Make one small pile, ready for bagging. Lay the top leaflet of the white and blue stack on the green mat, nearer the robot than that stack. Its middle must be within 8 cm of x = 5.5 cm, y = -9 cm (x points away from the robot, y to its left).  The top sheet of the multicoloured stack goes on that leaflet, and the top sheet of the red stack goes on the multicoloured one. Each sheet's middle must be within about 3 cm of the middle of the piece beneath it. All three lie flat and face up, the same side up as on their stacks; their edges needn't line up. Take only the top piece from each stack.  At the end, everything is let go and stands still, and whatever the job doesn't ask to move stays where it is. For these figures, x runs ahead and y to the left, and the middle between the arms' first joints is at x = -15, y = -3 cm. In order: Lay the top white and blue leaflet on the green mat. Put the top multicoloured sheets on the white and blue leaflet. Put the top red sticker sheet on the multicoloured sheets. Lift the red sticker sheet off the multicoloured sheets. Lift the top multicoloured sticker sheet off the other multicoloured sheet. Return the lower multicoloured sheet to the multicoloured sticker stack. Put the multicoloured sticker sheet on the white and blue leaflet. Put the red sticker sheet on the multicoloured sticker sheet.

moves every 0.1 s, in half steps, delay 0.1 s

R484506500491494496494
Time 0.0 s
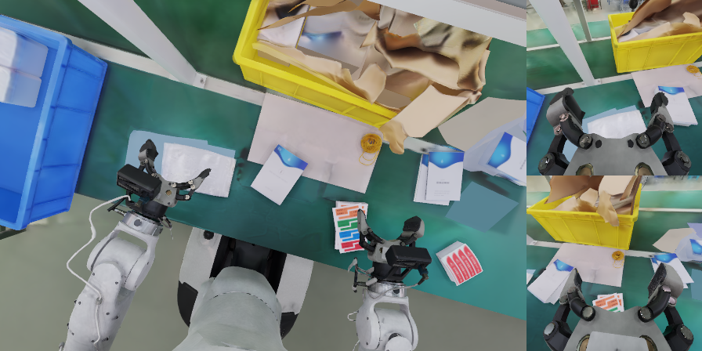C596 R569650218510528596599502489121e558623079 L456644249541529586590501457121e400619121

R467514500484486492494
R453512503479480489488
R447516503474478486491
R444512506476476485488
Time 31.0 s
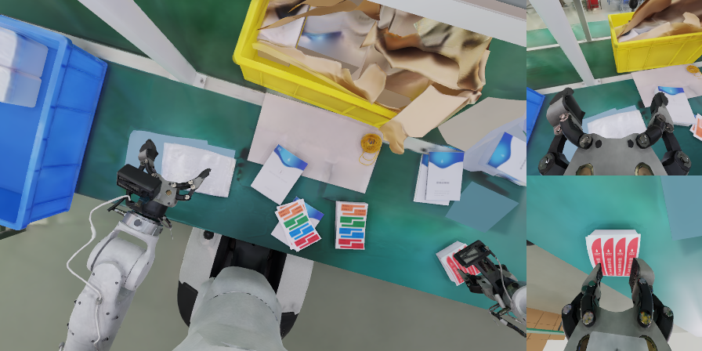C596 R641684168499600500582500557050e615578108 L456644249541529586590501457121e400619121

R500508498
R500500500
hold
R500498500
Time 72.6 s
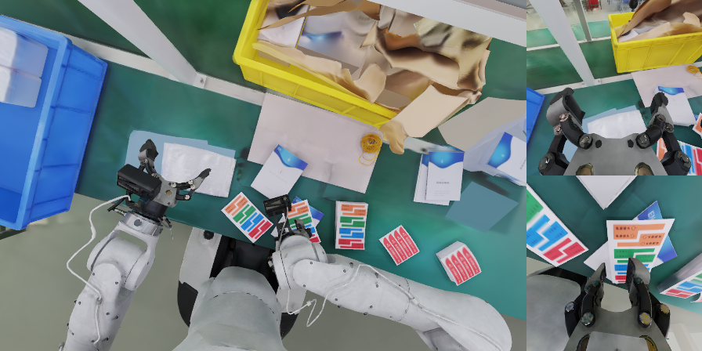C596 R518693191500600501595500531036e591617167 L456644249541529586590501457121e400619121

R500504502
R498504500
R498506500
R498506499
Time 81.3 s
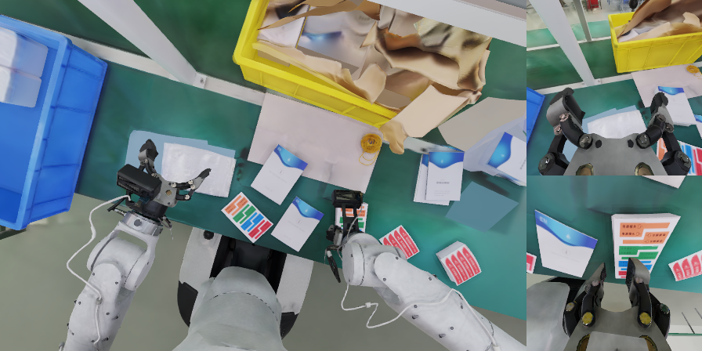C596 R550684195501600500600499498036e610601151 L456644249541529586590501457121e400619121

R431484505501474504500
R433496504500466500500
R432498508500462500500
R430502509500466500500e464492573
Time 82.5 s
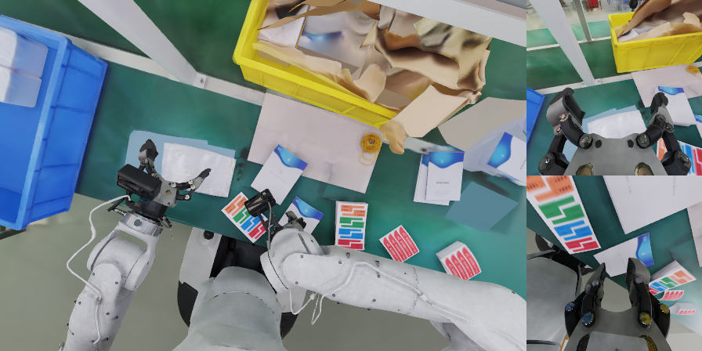C596 R512681199499600501581500558036e586604182 L456644249541529586590501457121e400619121

R442520514500488500500
R445522511500492500500e443496535
R455518509500494500500e452488532
R470516513501496498500
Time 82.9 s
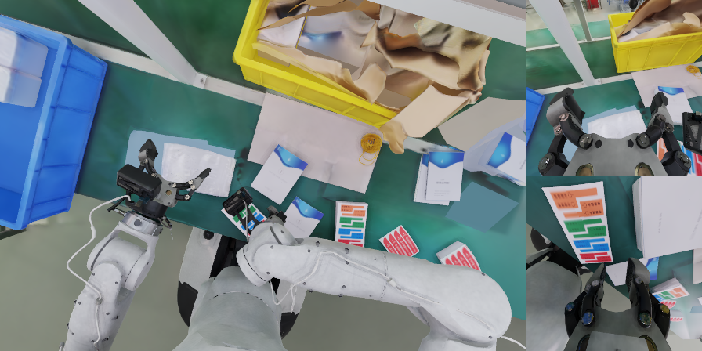C596 R500685201499600501575501566036e576604189 L456644249541529586590501457121e400619121

R478518512500496498500
R481518507
R485514506500498500500
R486512503e482488513
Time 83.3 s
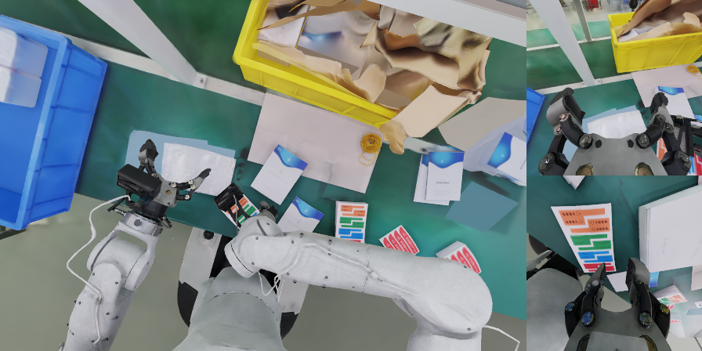C596 R496688204500600501574500568036e570604191 L456644249541529586590501457121e400619121

R488510503500498500500e485484514
R494508508
R492508508500496500500
R489510505
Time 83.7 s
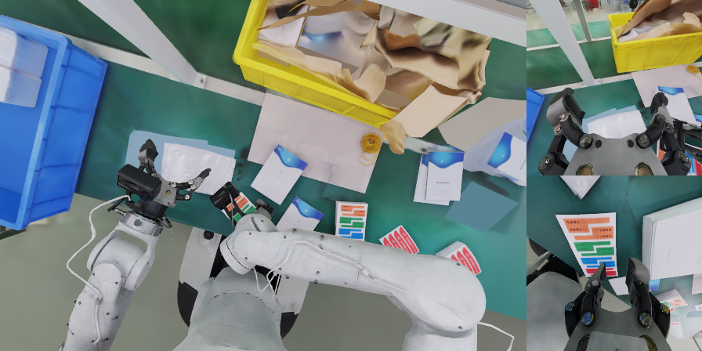C596 R493690205499600501572500569036e567603193 L456644249541529586590501457121e400619121

R494506501
R498502499
Re497492505
hold
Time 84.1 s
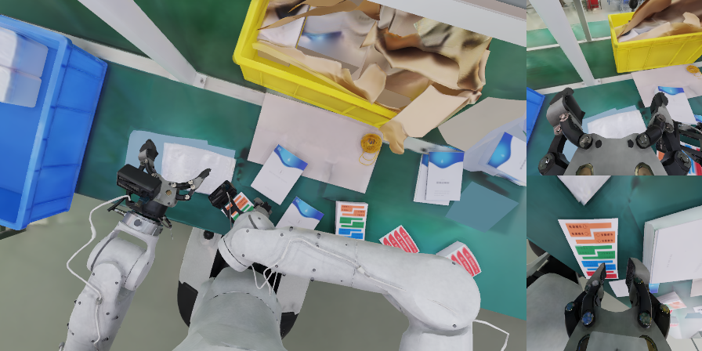C596 R492691205499600500572500569036e566603193 L456644249541529586590501457121e400619121

hold
hold
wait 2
R502508500
R500512500
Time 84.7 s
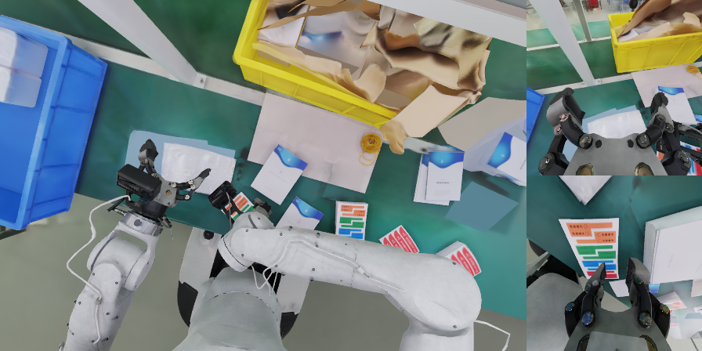C596 R492691205499600501572500569036e565603194 L456644249541529586590501457121e400619121

R500510498
R500510498
R498512500
R500510498
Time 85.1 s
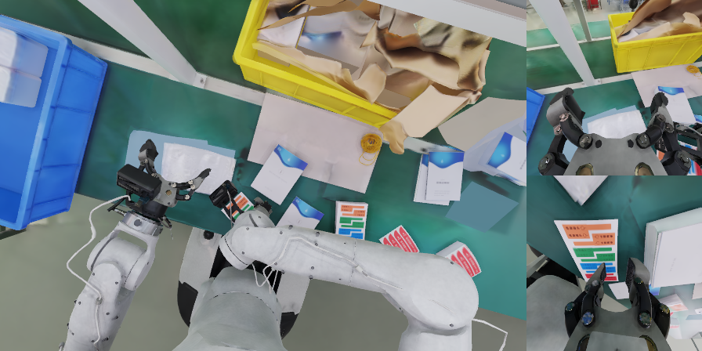C596 R492693205499600501572500569036e565603193 L456644249541529586590501457121e400619121

R498506499
R498506499
R498506500
R500506498e497494505
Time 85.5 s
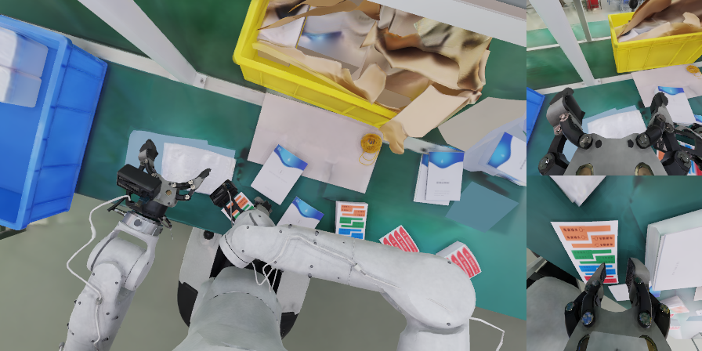C596 R492694205499600501572500569036e565604193 L456644249541529586590501457121e400619121

R498506499e497494505
R500504502
R500504502
R500500500
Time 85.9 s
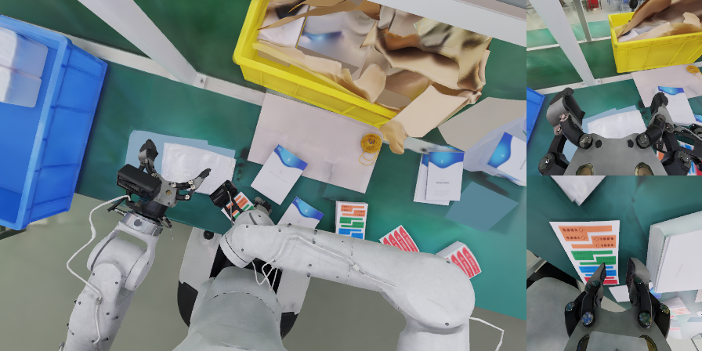C596 R492695205499600500572500569036e564603194 L456644249541529586590501457121e400619121

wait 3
R500494500500500500492
R500488500500500500492
R500490500500500500474
R500496500500500500478
R500500500500500500489
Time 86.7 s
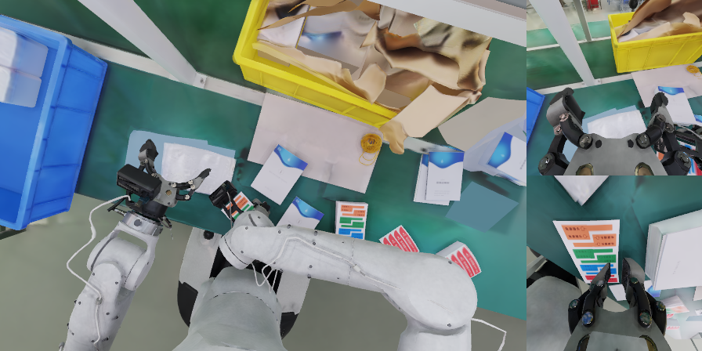C596 R492694205499600501572500570014e564603194 L456644249541529586590501457121e400619121

hold
hold
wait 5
R501476498
R502454493498502500500
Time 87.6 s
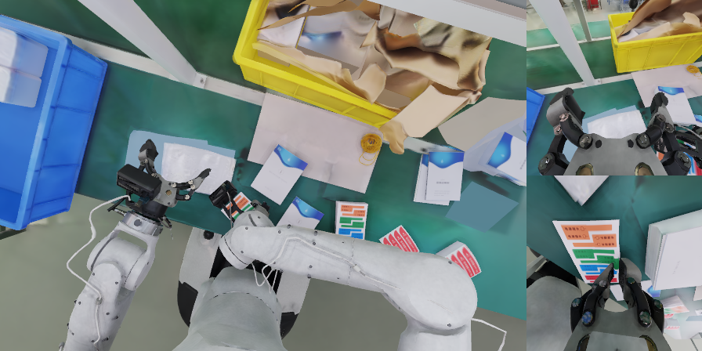C596 R492693205500600501572500570008e565602194 L456644249541529586590501457121e400619121

R499434488500504500500
R502426481502506500500
R500430475500504502500
R504436472500504502500
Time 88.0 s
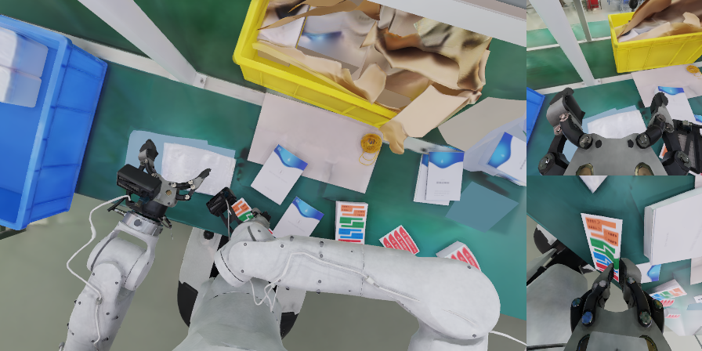C596 R493679200500600500575500567008e567596196 L456644249541529586590501457121e400619121

R502462483
R499488496e501482504
Re499488504
hold
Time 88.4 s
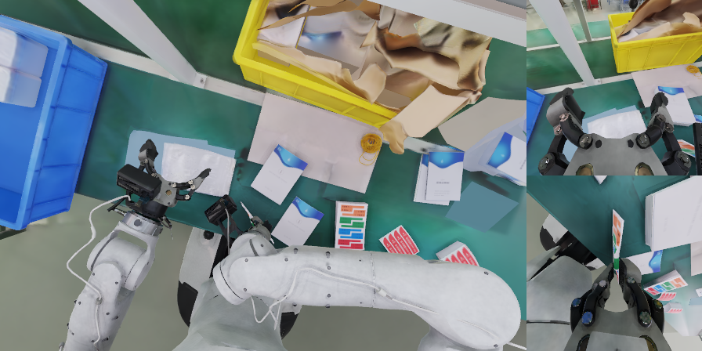C596 R493674198499600500576501566008e569593196 L456644249541529586590501457121e400619121

hold
hold
R523494484500504500500
R548488468500510500500
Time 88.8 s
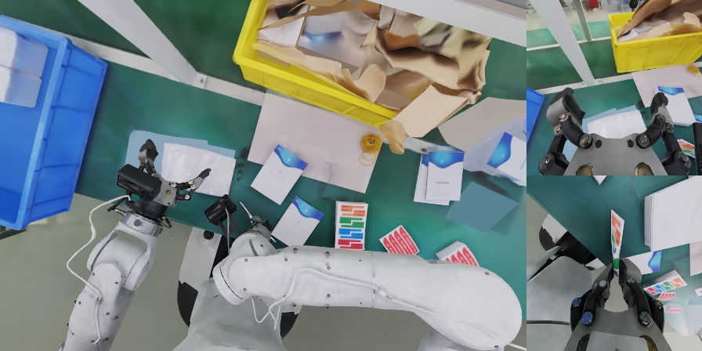C596 R494674198499600500576500565008e570592196 L456644249541529586590501457121e400619121

R545490473500508500500
R547492474500508500500
R559490471500512500500
R557492472500512500500e560490469
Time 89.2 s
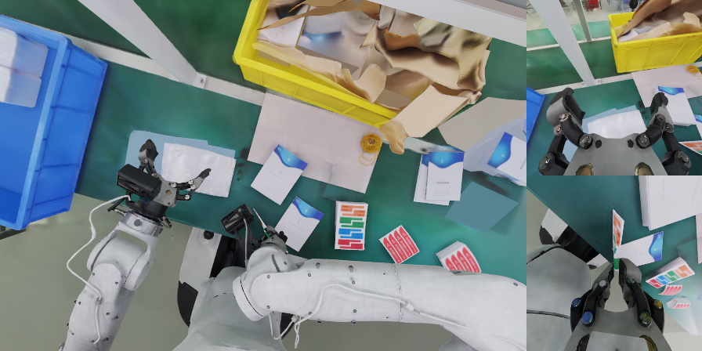C596 R503672192499600500580500560008e579591192 L456644249541529586590501457121e400619121

R559498490500508500500e557488465
R569506504500508500500
R555506507500506500500
R547518517500506500500
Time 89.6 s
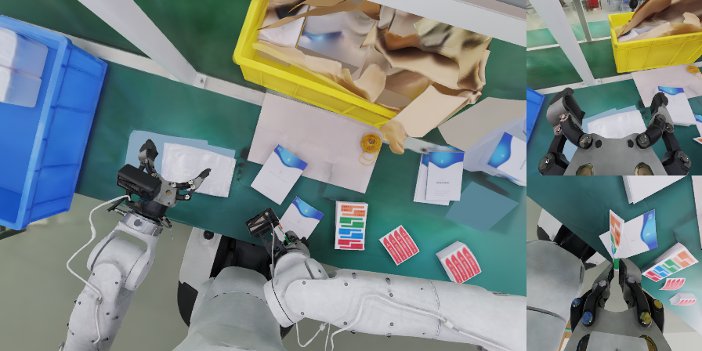C596 R516672190499600500583501555008e591589185 L456644249541529586590501457121e400619121

R548530529
R551534531
R541542523
R533548517
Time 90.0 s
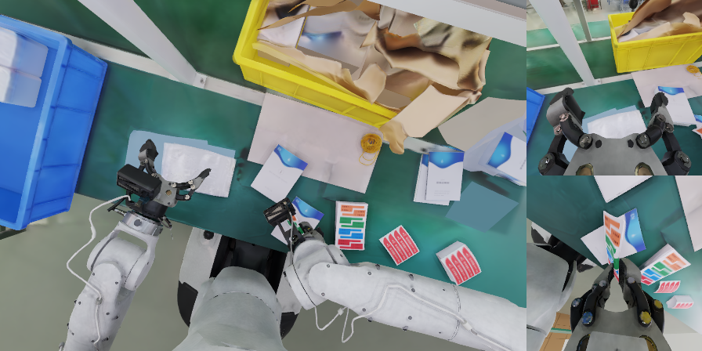C596 R524677195499600501584501554008e597589179 L456644249541529586590501457121e400619121

R528546512
R521536509
R516530506
R511526503
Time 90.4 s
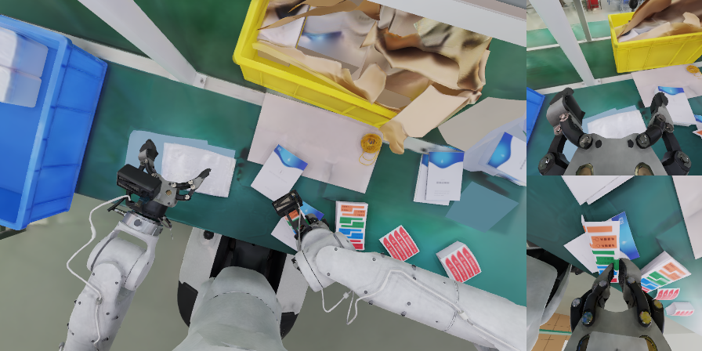C596 R529686198499600501584501554008e598592177 L456644249541529586590501457121e400619121

R509522502
R504518501
R504516501
R504516501
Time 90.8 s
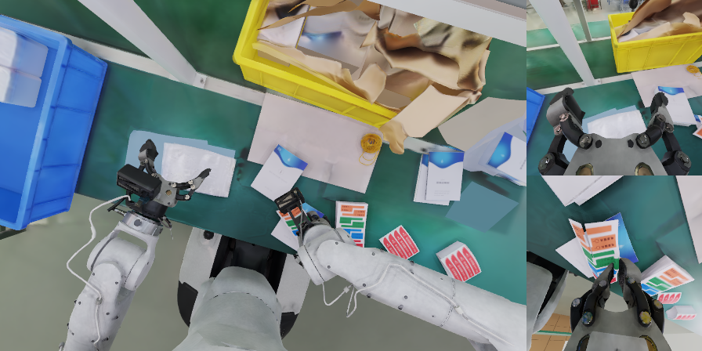C596 R530689199499600500584501554008e598593176 L456644249541529586590501457121e400619121

R504516501e499518494
R502516501e498518492
R502510500
R502504500500502500529
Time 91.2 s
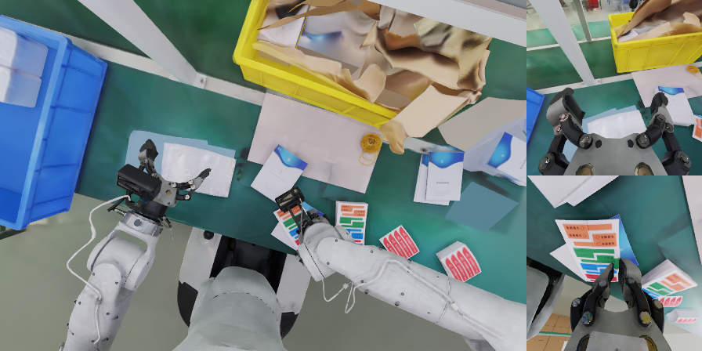C596 R531692199499600500584501554008e598596176 L456644249541529586590501457121e400619121

R502500500500502500529
R500500502500502500518
hold
hold
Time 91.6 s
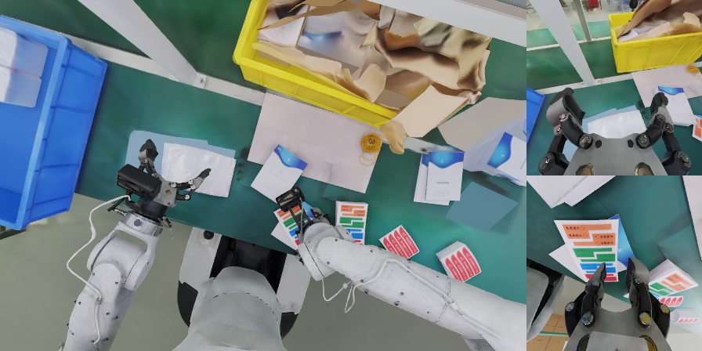C596 R531692199499600500585500553036e598596175 L456644249541529586590501457121e400619121

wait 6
R510470498
R519438493
R539440492
R557460488502498500500
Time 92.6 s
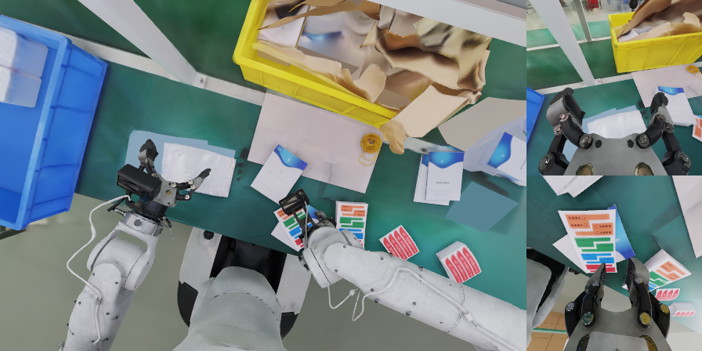C596 R534685198499600500585501553036e602592173 L456644249541529586590501457121e400619121

R560472483
R562484483500498498506
R568494481500496500506
R569498479e534490428
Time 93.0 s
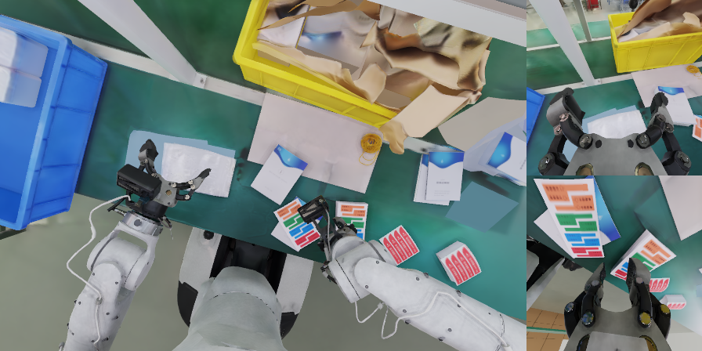C596 R546680195499600500583501555039e610586162 L456644249541529586590501457121e400619121

R567498479e531494424
R568500477500500500500
R567500477
R567500479500500498505
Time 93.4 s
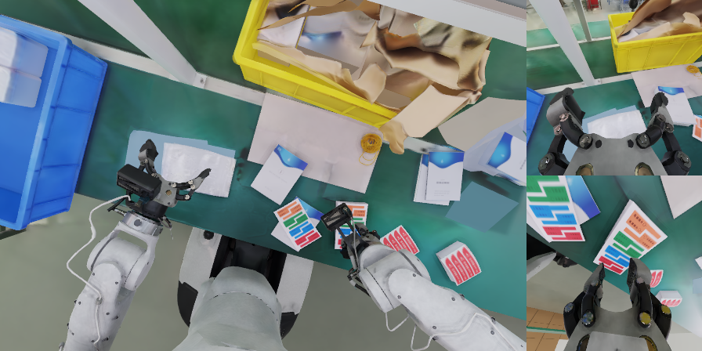C596 R561680190499600500583501556041e616583145 L456644249541529586590501457121e400619121

R567498479500498498505
R567498479
R567502479500500500505
R571504480502500500505
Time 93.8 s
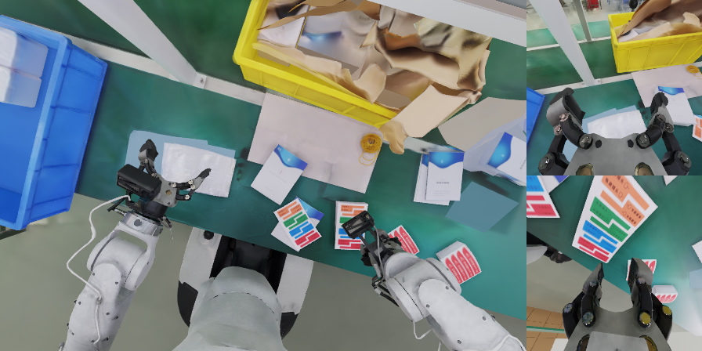C596 R573680186499600500582501558046e618581134 L456644249541529586590501457121e400619121

R569504481502500500500
R567510479
R563516480
R555516482
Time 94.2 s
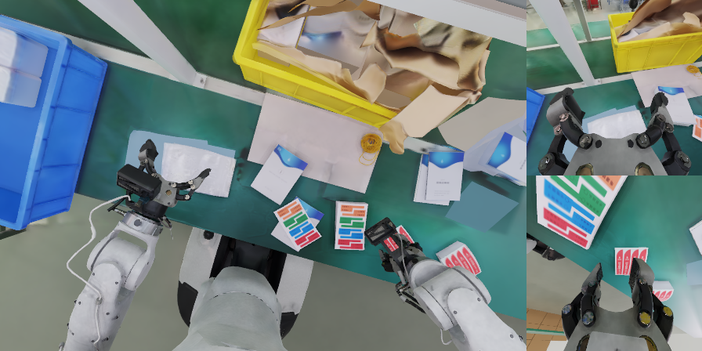C596 R586682183499600501581500559049e618580122 L456644249541529586590501457121e400619121

R540512486
R530512488
R526514489498498499500
R522514490
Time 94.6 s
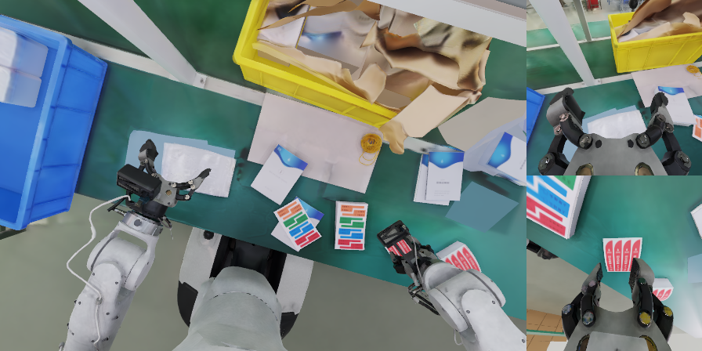C596 R594684180499600501581500559049e617580117 L456644249541529586590501457121e400619121

R517512494
R515510492
R513508493
R513508493
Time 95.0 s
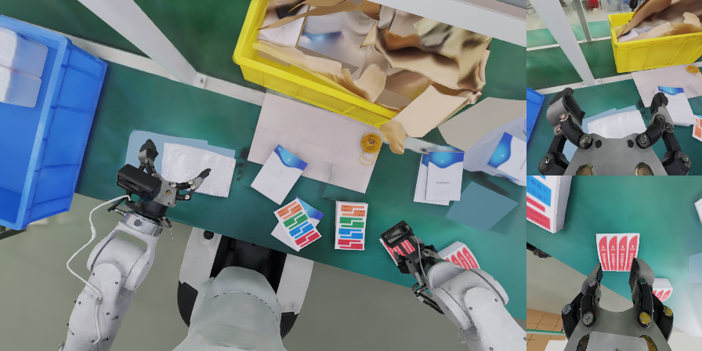C596 R598687180500600500581500559049e617580117 L456644249541529586590501457121e400619121

R513508493
R513508493
R507504494
R503502497
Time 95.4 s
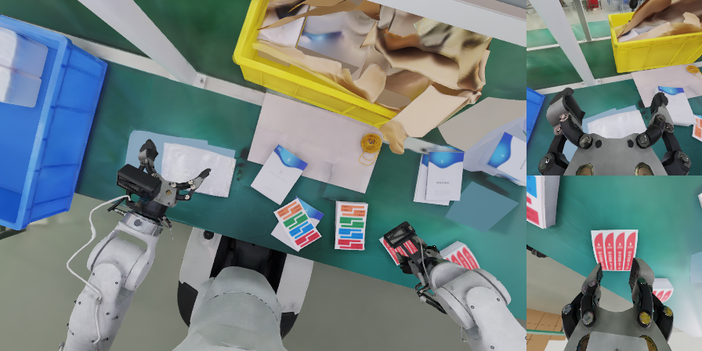C596 R600688179500600500581500559049e617580117 L456644249541529586590501457121e400619121

hold
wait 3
R498504499
R498508500
R498512500
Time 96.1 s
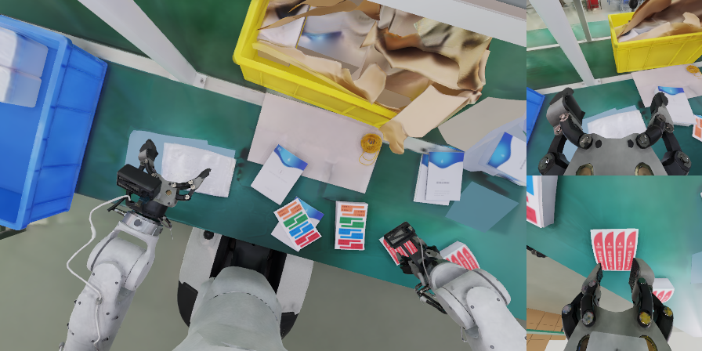C596 R600688178500600500581500559049e617580117 L456644249541529586590501457121e400619121

R500512502
R498512500
R499512502
R498508500
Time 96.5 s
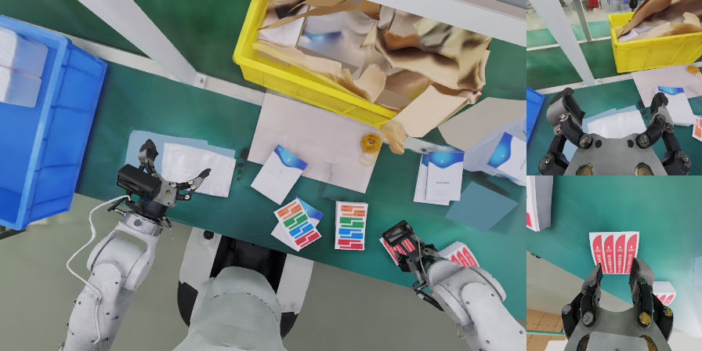C596 R600691179500600500581500559049e617580118 L456644249541529586590501457121e400619121

R500506500
R500506500
R500506500
R500506500
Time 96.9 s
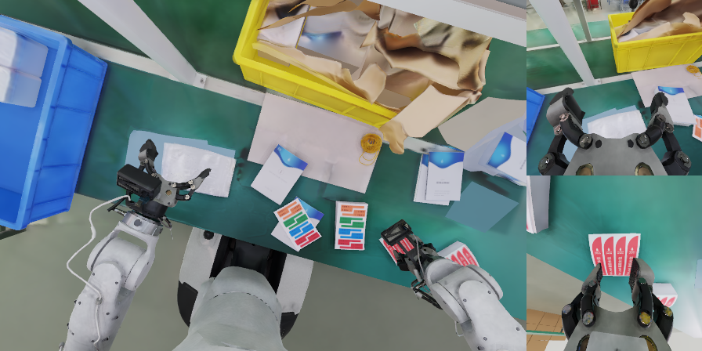C596 R600692179500600500581500559049e617580120 L456644249541529586590501457121e400619121

R500506500
R500504500
R500500500
hold
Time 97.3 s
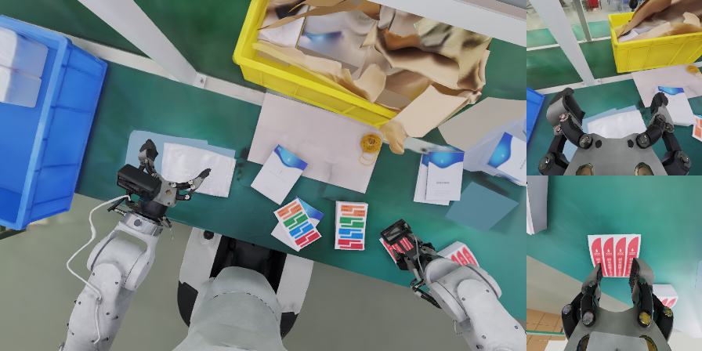C596 R600693179500600500581500559050e617580120 L456644249541529586590501457121e400619121

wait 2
R500500500500500500521
R500498500500500500521
R498498499500500500533
R498498499500500500522
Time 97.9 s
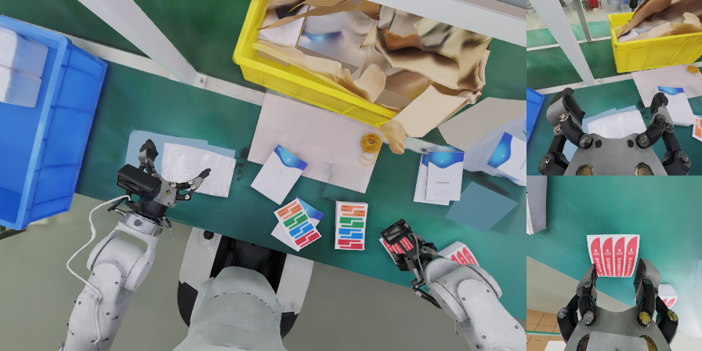C596 R600692179500600500581500559078e617580120 L456644249541529586590501457121e400619121

R500500500500500500512
hold
hold
hold
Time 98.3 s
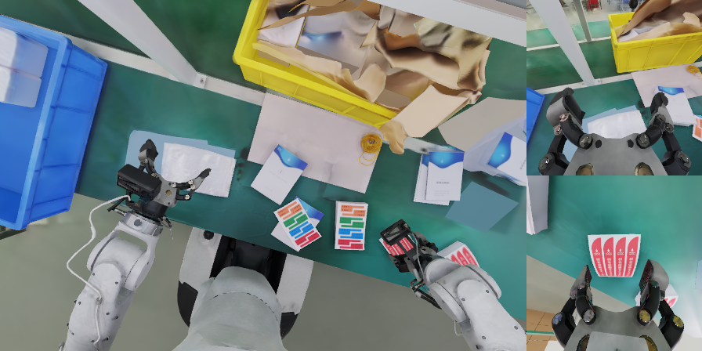C596 R600692179500600500581500559090e617580120 L456644249541529586590501457121e400619121

hold
R500506500
R500512500
R500512500
R500506500500500500478
R500502500500500500478
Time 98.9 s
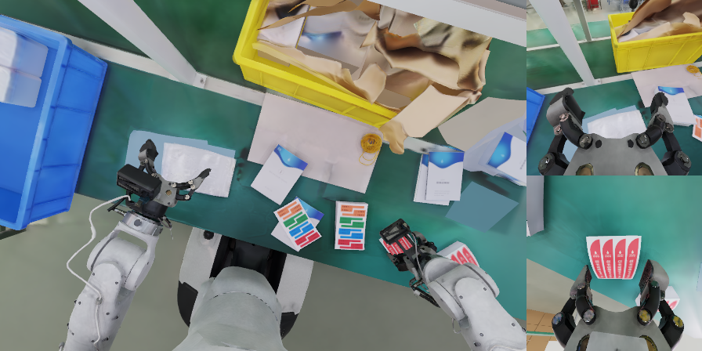C596 R600694179500600500581500559086e617581121 L456644249541529586590501457121e400619121

R500502500500500500487
R507500502501500498495
R507500502501500498495
R507500504501500498495
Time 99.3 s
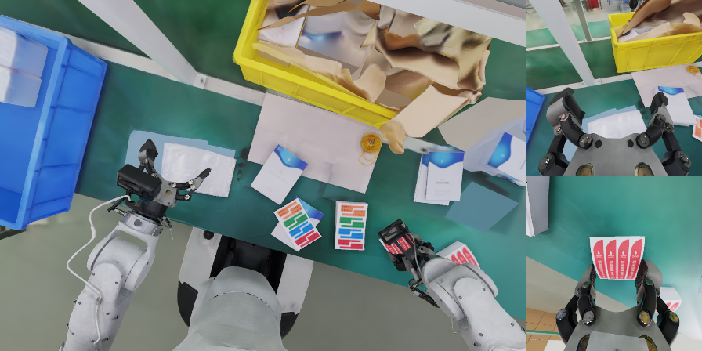C596 R599694178499600500580501559073e617581121 L456644249541529586590501457121e400619121

R507500502500502498505
R507500502
R507500502
R505500503
R505500503
R505500503
R505500503
R505500503
R503468503
R501436504
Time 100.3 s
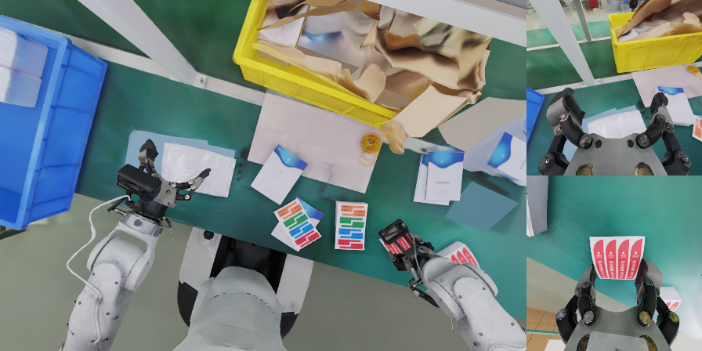C596 R599693178500600499581501559073e617580121 L456644249541529586590501457121e400619121

R466430512
R441438519
R424466519
R424488519
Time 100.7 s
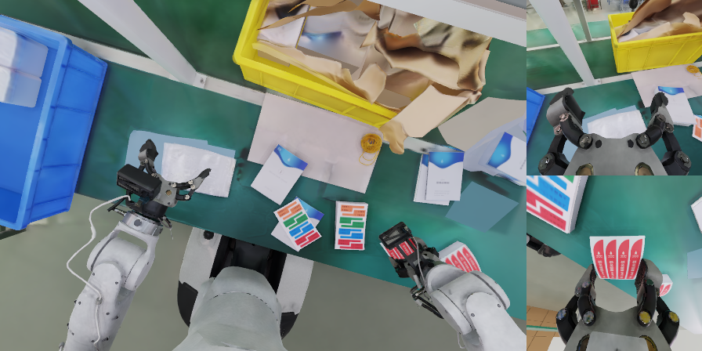C596 R593681180500600500582500558073e617579118 L456644249541529586590501457121e400619121

R423498513
R424500510499500502500
R422500511
R424500510
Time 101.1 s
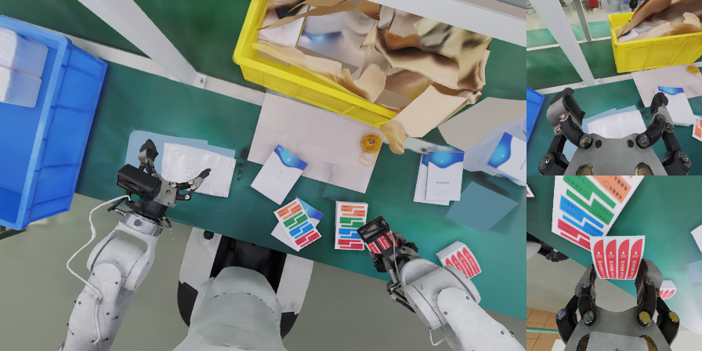C596 R578680184500600500583500557073e618581128 L456644249541529586590501457121e400619121

R424500510e495524557
R422500511e492528558
R420502509
R422500509499498502500
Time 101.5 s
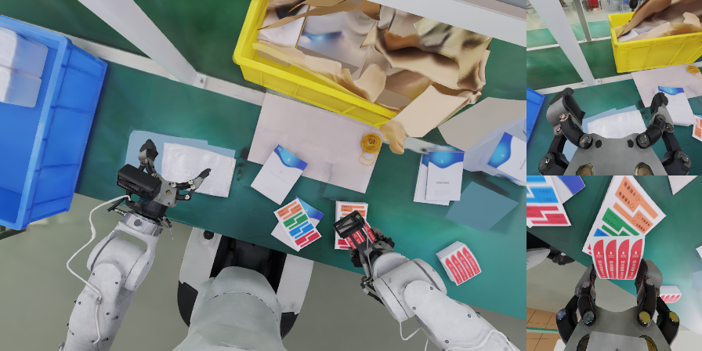C596 R564680187500600500583500556073e617584140 L456644249541529586590501457121e400619121

R424500510
R424500510
R424502510500500500500
R425502512
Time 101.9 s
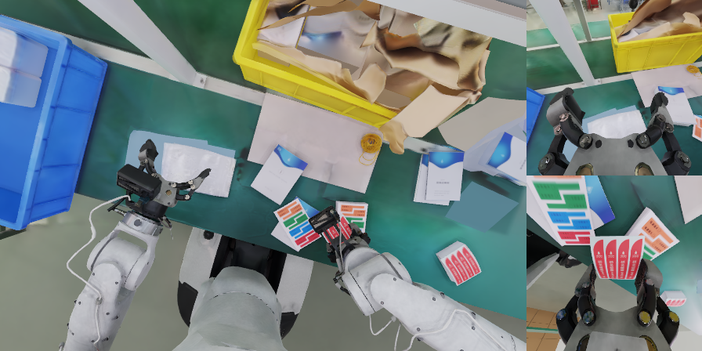C596 R548681190501600501583499555073e611590156 L456644249541529586590501457121e400619121

R426504510
R430516509
R436526508
R446528505
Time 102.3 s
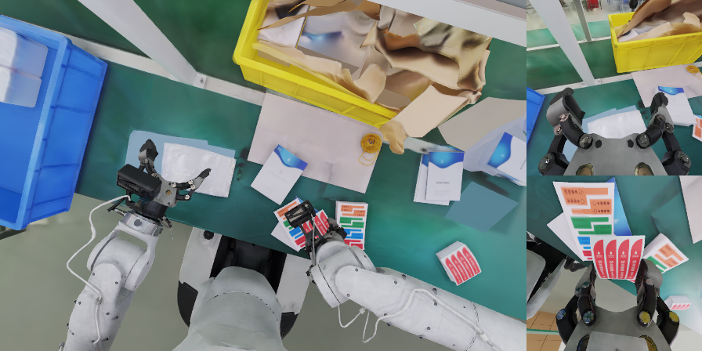C596 R536683193501600501583499556073e605594167 L456644249541529586590501457121e400619121

R458522504
R469520501
R478520501
R482520500
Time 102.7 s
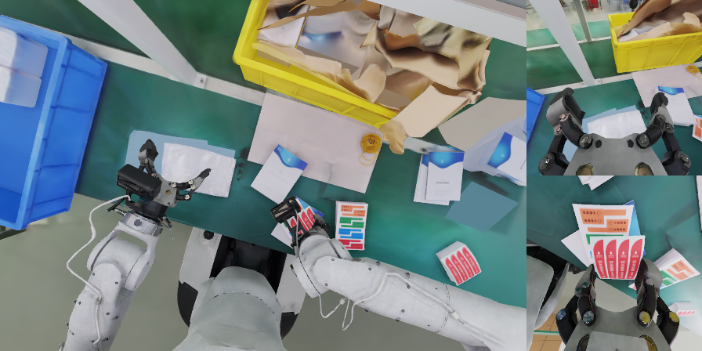C596 R528687194500600501583499556073e599599173 L456644249541529586590501457121e400619121

R485518499
R487514499
R489512499
R487512499
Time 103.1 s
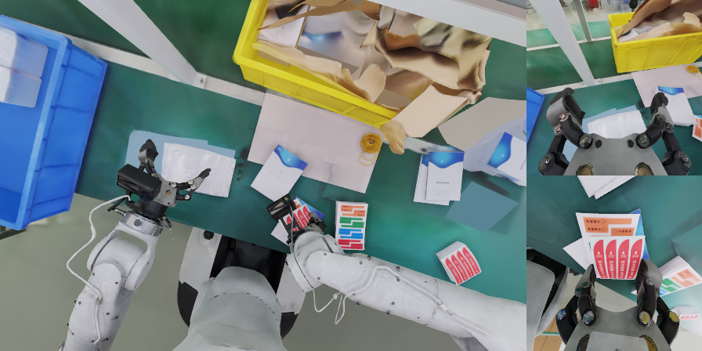C596 R526691195500600501583499556073e596601174 L456644249541529586590501457121e400619121

R487512497
R489510497
R493506498499500502518
R497502497499500502518
